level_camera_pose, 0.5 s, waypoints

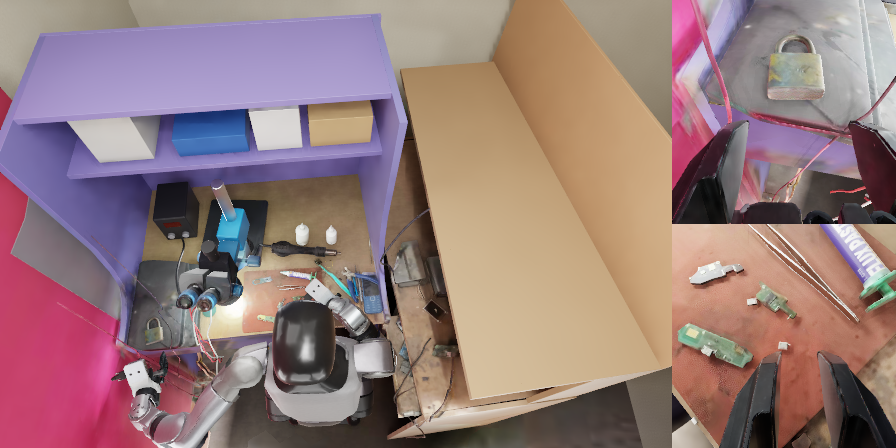R -62 1170 406, -52 74 42, 63 1 77, 20. L -500 1140 230, -24 44 87, 96 -1 26, 57. Camera 1204, 0 87 50, 100 0 0
R485793351448574542563501577020 L375785308476544587596499526057

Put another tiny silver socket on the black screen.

R481795351448575540562501579020 L375785308476544587596500526058
